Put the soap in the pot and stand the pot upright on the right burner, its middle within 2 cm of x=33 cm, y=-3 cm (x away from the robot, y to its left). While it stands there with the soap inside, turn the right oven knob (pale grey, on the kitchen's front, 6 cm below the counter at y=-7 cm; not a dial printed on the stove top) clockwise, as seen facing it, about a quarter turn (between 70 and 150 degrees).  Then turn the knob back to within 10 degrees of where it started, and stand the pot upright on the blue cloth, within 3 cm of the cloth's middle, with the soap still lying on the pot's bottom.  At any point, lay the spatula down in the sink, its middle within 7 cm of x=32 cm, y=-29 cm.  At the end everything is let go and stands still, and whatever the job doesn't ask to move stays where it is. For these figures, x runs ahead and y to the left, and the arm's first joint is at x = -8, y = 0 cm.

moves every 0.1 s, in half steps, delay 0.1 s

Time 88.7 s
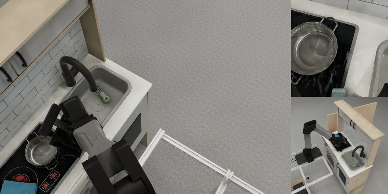C562 R437742333446583514528502596049

hold
hold
R500500502502500500460
R500500502502500500460
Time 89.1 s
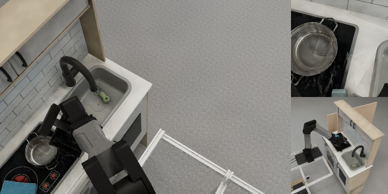C562 R437742333446583514528502596042

R500500500500500500465
R500500500500500500480
R500500498500500500480
R500500498500500500480
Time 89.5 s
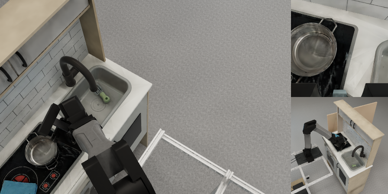C562 R437742334446583515529501596021

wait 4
R491464510505500503490
R483430521511500506490
R481400521512500508490
R476374528514500510490
R440386516516502513490
R404414498515502516490
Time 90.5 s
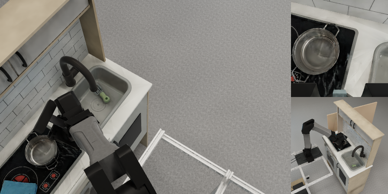C562 R436733333447584514528502596020

R391454478506504513490
R395474477502508510490
R423492487501512506490
R449508486498512500490
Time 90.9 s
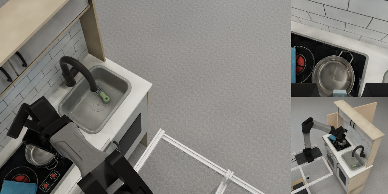C562 R419728328442580515526500597020

R475502498498512500490
R487496508500510500490
R492490514502506502490
R492488514
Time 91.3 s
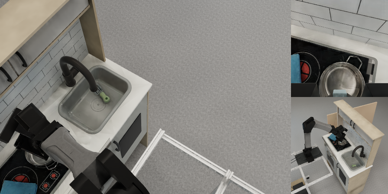C562 R415730325444581516529502596020

R492488514
R490488512
R490488512
R492488512
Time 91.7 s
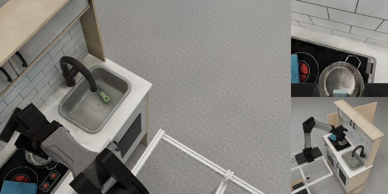C562 R415730325444581517530501595020

R493490509
R497494505
hold
hold
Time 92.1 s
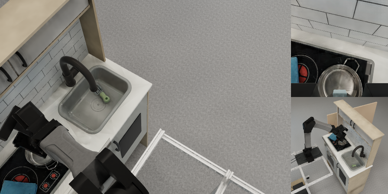C562 R414729326443580517530501595020

hold
R500528498498500498490
R499558494495500497490
R498572490493500493490
R506580485490502490490
R502562486493500493490
